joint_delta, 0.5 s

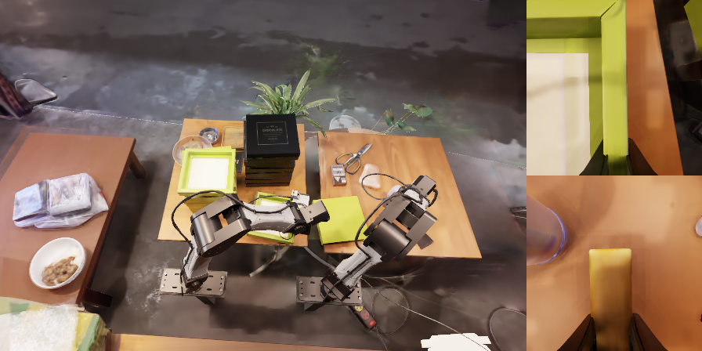R joints -43 103 58 -24 -1 1, 285 -477 31, 28 -24 -93, -68 -73 -1, 23. L joints -63 109 66 -31 -19 -53, 223 -107 32, 41 -9 -91, -15 -99 4, 11. Camera -162 10 1000, 51 1 -86, 5 -100 3

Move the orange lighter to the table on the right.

R494522480537508501533 L504521492509490501515
